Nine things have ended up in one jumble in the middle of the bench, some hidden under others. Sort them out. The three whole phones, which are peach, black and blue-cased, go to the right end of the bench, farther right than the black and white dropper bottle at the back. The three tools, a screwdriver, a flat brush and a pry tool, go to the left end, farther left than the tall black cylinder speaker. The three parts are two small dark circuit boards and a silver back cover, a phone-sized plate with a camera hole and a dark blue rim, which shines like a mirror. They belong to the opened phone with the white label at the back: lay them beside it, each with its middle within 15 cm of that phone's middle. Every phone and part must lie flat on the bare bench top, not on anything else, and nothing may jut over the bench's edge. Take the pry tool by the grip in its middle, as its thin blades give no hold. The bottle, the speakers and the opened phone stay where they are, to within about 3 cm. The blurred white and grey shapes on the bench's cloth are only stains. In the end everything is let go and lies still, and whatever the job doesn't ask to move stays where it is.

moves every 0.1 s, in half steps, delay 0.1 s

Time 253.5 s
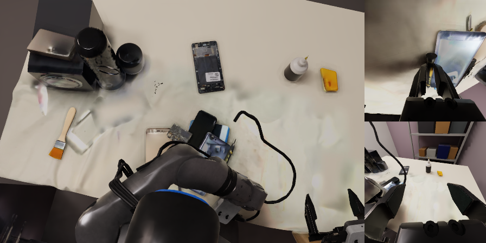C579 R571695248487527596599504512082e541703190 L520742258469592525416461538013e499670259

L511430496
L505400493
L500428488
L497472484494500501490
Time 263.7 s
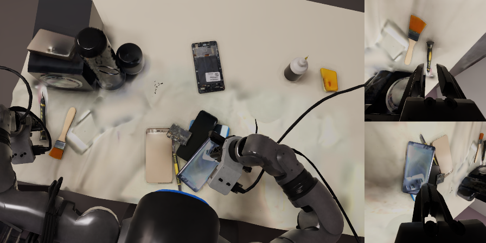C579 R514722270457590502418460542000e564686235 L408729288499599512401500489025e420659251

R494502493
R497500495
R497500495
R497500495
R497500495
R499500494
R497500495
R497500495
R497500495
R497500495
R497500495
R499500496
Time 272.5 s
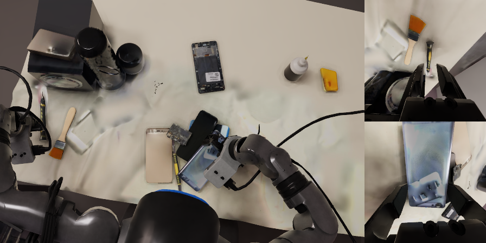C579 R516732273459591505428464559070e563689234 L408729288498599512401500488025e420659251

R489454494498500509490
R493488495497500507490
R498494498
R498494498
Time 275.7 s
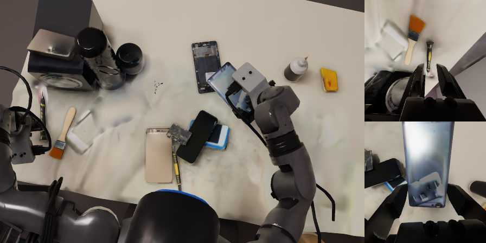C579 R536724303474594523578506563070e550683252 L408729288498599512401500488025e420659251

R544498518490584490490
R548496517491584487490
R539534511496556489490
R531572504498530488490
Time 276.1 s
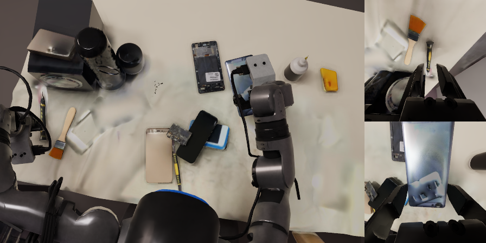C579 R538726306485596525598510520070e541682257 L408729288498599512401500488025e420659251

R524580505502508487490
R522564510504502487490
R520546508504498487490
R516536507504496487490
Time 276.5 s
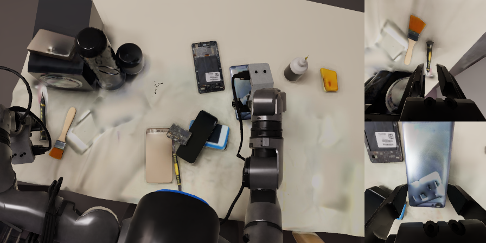C579 R540739305488596525599510510070e537684257 L408729288498599512401500488025e420659251

R514518507504496487490
R512504508502496489490
R510502500500496490514
R510502498498496490513
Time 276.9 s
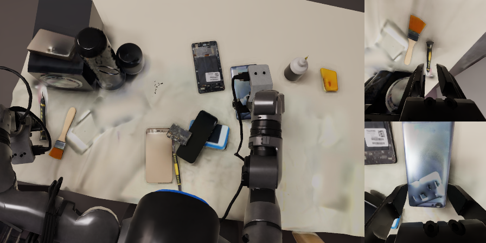C579 R541742306489596526599509510070e537684257 L408729288498599512401500488025e420659251

R510502498500496490511
R509504496498496490500
R509502496498496490500
R511504496496496491500
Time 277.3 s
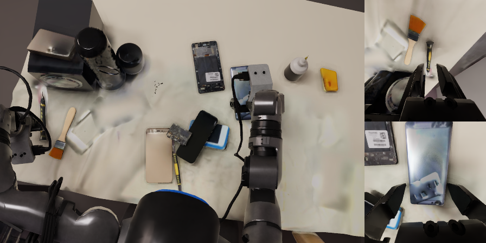C579 R541742307488596527599509510081e537684257 L408729288498599512401500488025e420659251

R511504496496496491500
R511504496498496490500 L522500500497492496526
R511504496498496490500 L545498499497486495526
R511482496498496490500 L596496499494474489515
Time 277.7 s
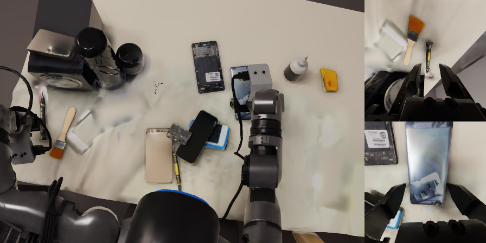C579 R541742307488596527599509510081e537684258 L408729288497599511401499486043e420659251

R513462493498496488500 L630494498491466486500
R525426481499480484500 L658494495488460482500
R538396476500464478500 L667492497488456480500
R543414452498444470500 L668492495486454482500
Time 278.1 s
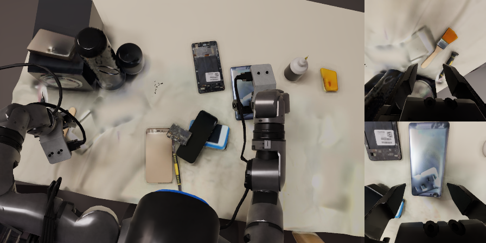C579 R543735304488596525599509514081e541685255 L428729287500600505406502466051e420658251

R534446436494430471500 L670492492487452484500
R526480427491420475500 L663490490485450487500
R518494425488414480500 L659490490485450487500e544516569
R519502425489412484500 L658488493484450489500e561526578
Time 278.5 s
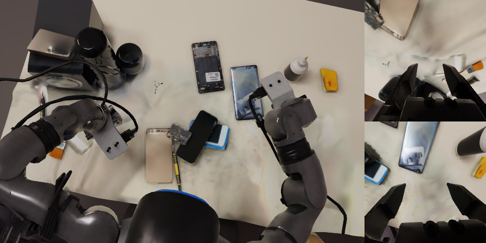C579 R554725294496598520587494549081e557682247 L457729286507600498419505442051e426659260

R526502425491412484500 L658484497485450489500
R530498427491414486500 L652476506490452490500
R530498429491414487500 L631484500486454493500
R537496429492416489500 L596500501491466494500
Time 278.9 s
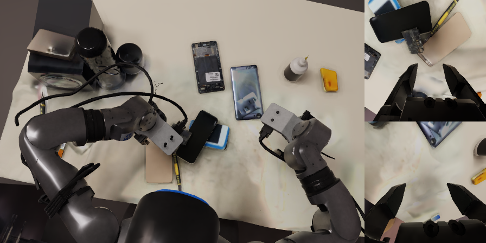C579 R561726279498599510553492584081e569678233 L484729284513599490436500423051e439664273

R533496432491414494500 L563512508493472495500
R532494436491416496500 L531508510499484496500
R534496436491418498500 L518496509502492498500
R529496451495436497500 L509490506
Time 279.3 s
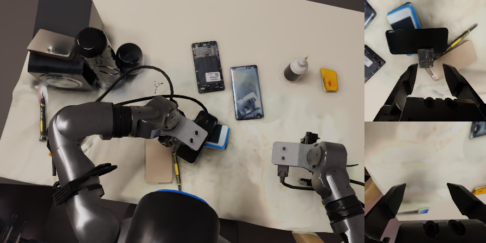C579 R569726265500600502507498600081e574670220 L494732283515598487447497415051e449668277

R520498465496452499500 L509490504e498506500
R511498485500474500500 L509488504e498504498
R511498492500490498500 L509488506505502495500
R509500496 L510486508505502495500
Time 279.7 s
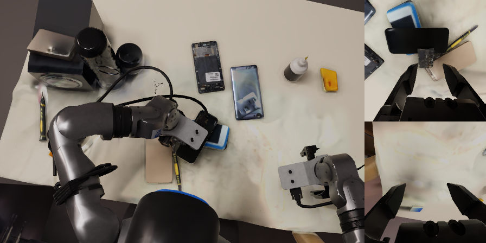C579 R571725260499600500480500598081e574665215 L494732283515598486449496414051e449669277

R510500498 L510488508505502495500
R512500498 L509490506504502497500
R510500498 L509490506504502497500
R510500498 L509490504504502497500
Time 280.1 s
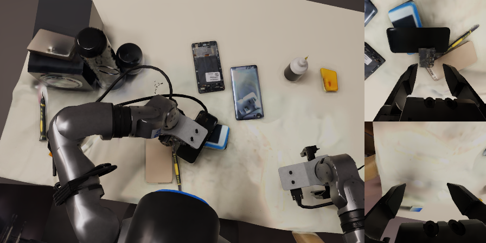C579 R571725260499600500480500598081e574665215 L494732284515598487449496414051e448669277

R510500498 L509488504503504495500
R510500498 L509488504503502495500
R510500498 L509490504505502495500
R510500498 L509490504505502497500
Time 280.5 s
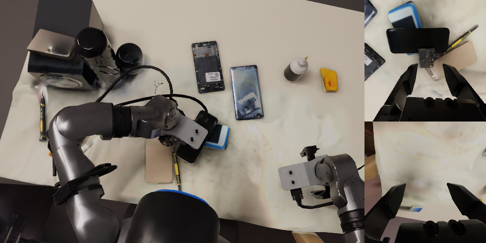C579 R571725260499600500479500598081e574665215 L494732283516598486449496414051e448669277

R510500498 L509490506
R510500498 L509488504
R510500498 L509488504
R508500498 L509488504
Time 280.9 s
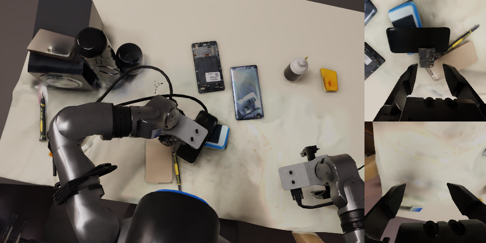C579 R571725260499600500480500598081e574665215 L494732284515598487450496414051e449669277

R508500498 L509488504
R506500499 L509488504
R506500499 L509488504
R504500499 L509488506
R504500499 L507490505
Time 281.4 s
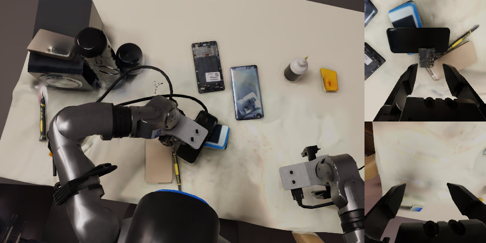C579 R571725260499600500480500598081e574665215 L494732284515598487449496414051e449669277

R504500499 L507490507
R504500499 L507490505
R504500499 L507490505
R504500499 L507490507
L507490505
L512512510
L515534513503504495500
L513542512
L506536511
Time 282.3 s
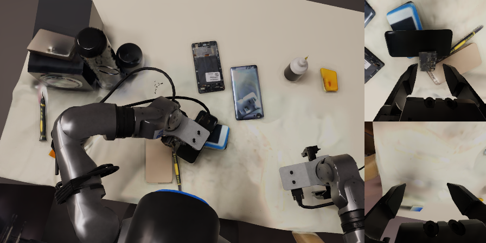C579 R571725259499600500480500598081e574665215 L495735284516598486448497415051e450671277

L506516507
L505504505
L505496505
L505496503
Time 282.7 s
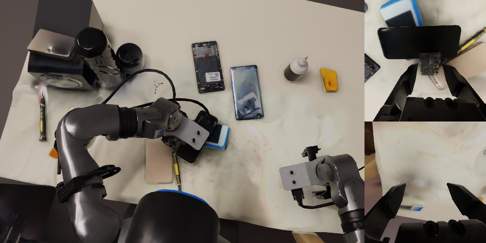C579 R572725259500600500480500598081e574665215 L495739284517598487448497415051e451674277

L505496503502500500460
L505496503502502500460
L505496503502500500462
L505496503502502500468
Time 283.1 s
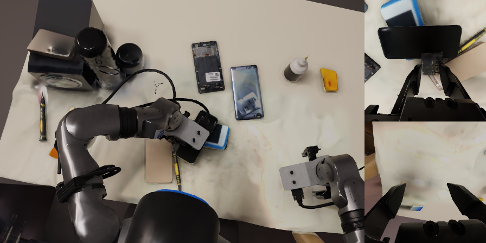C579 R572725259500600500480500598081e574665215 L495739284517598487448498415033e451674277

L505496503502502500468
L503496504502502500468
L505486503
L505476503
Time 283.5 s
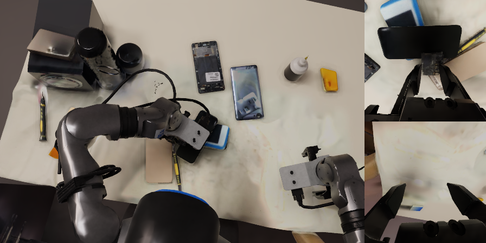C579 R572725259500600500480500598081e574665215 L495739284516598487448497415033e451673277

L503452504
L504434501
L508432498
L507442496
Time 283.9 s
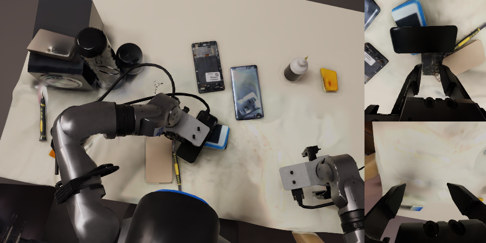C579 R572725259500600500480500598081e574665215 L495732286516598489448499414033e450670277

L505464497e493490497
L506480499e496500499
L506490501
L505492503
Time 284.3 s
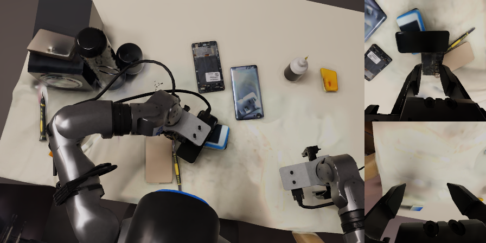C579 R572725259500600500480500598081e574665215 L495727285516598487448497414033e449667277

L506494501
L505494503
L505494503
L505494503
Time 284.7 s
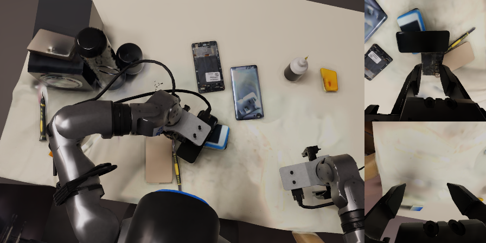C579 R572725259500600500480500598081e574665215 L495727285516598488448497414033e449667277

L507494503
L507494503
L507494503
L504494501
L506492501
L504494501
L504494501
L502496502
L502496502
L503496504
L502496502
L502496502
L502496502
L502496502
L502496502
L504496501
L502496502
L502498502
hold
L500498520503496505490
L499498537506494511490
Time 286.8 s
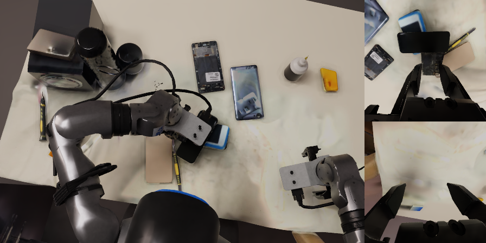C579 R572725259500600500480500598081e574665215 L496726285516598488448498415033e450667277

L495498576513488524490
L489500606517484533490
L487510617522482536490
L480516614521480534490
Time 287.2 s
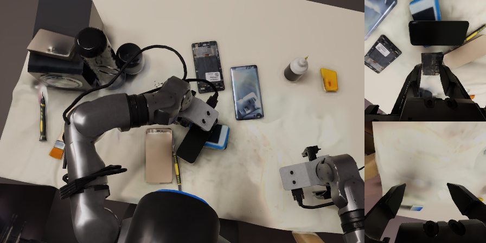C579 R572725259500600500480500598081e574665215 L497727297503600495452497412033e458667279

L482542583517484525490
L480566561514488518490
L480570535508492511490
L487554525507496505490
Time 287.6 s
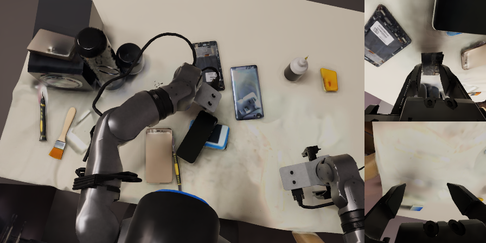C579 R572725259500600500480500598081e574665215 L496736308490599501459497409033e470673278

L487536519507496503490
L491530514
L492516512
L490506510
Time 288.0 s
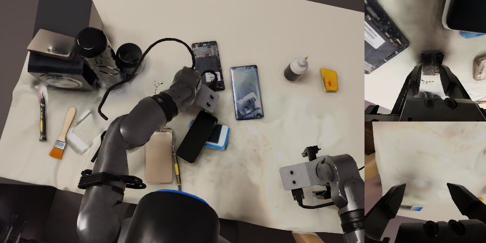C579 R572725259500600500480500598081e574665215 L495743310490599502460498408033e473679276

R481500506500494500487 L491502506503500504514
R464500513502486500487 L491502504501500504513
R426502527504472497493 L491504504501500504510
R399504535505462497500 L491504504
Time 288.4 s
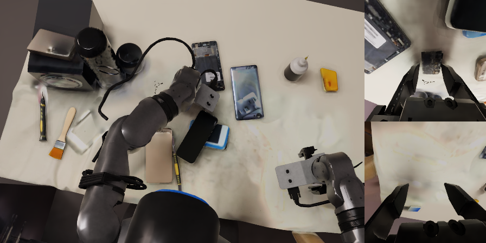C579 R568725261500600501476499597069e574666217 L495744310490599503460498408044e474679276

R380502543505456495500 L491482504
R376502541505454493500 L490460502
R376504541504452491500 L475424489500504502500
R375506539506452491500 L458402476500506500500
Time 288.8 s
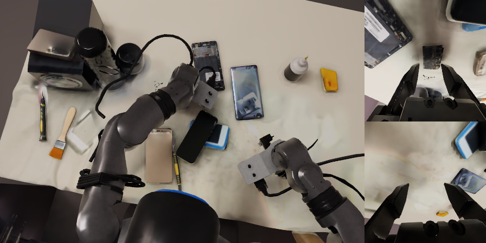C579 R546725270500600505451496587069e571675228 L493739311489599504460499408044e470676277

R380504541506454489500e441518602 L426426446495512497500e374446503
R380504543506454489500e429504602 L409460422491520496500e362470481
R386508539504456487500 L394482419494524493500
R389512535502456489500 L396490419496526493500
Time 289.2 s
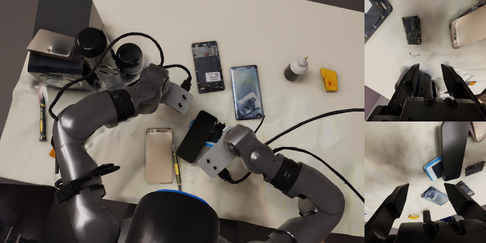C579 R523725278502599510427494569069e560679245 L476727304491600502458498409044e448667276

R417508531504466489500 L393500415494528491500
R442504524504474491500e444476544 L389504414492528491500
R470502514503486493500e471470528 L392506418492528491500
R482502502498492498500 L392508420492526491500
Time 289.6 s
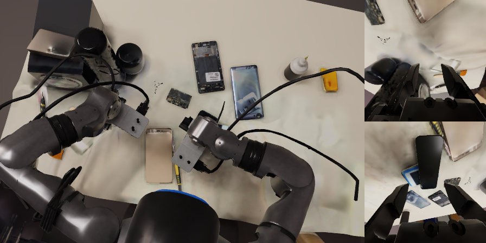C579 R509725284506599515415497553069e548679255 L453725291496600501450499414044e426662261

R487506486492498502500 L418508435493524493500
R488502490495498503500 L443508448493520493500
R488498492e496478509 L472508471495512495500
R488498492496496503500e496478509 L484508483
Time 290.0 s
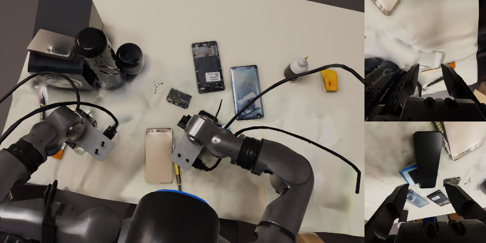C579 R508726285507599514415498553069e547677257 L440725281500600500439500421044e419658246

R490500490 L496508491
R487502486495496503500 L494508491
R488498490496496503500 L494506491
R488498490496496503500 L494506491
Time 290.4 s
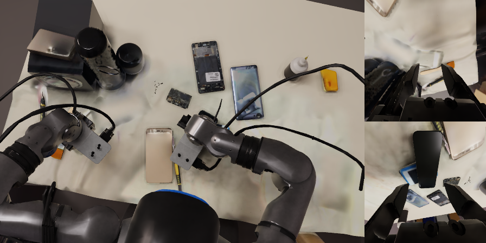C579 R509726285507599514415498553069e547674257 L439725281501600500437501422044e418658245

R490498492 L494506491
R490498492 L496506491
R490498492 L496506491
R490498492 L496506493
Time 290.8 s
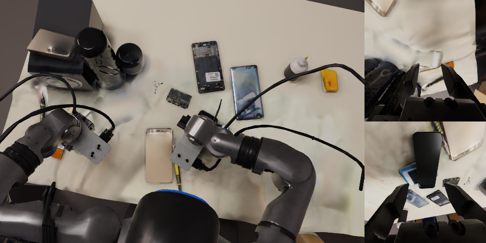C579 R508726285506599514415498552069e547674257 L439725281501600499438500422044e418658245

R490498492 L497504495
R490498492 L497504495
R491498494 L497504495
R491498496 L497504495
